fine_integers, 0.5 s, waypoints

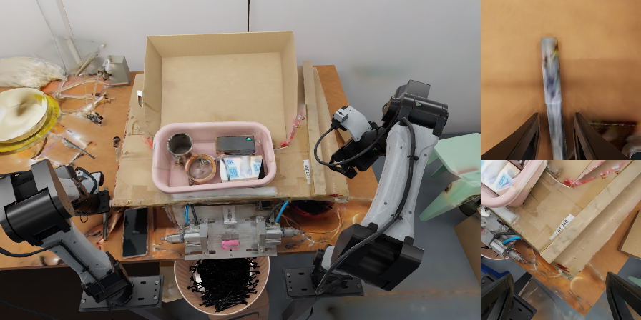R 226 -309 333, 39 26 -88, 64 -77 5, 89. L 286 394 15, 38 -1 -93, 11 -99 6, 34. Camera -178 -35 910, 57 -3 -82, -5 -100 0
22635,-30861,33344,-27618,-10202,-7091,8867,28643,39403,1541,30399,1824,5977,3380

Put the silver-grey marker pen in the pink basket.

22649,-30869,33325,-27617,-10223,-7108,8878,27750,39030,611,30418,1941,5462,1501
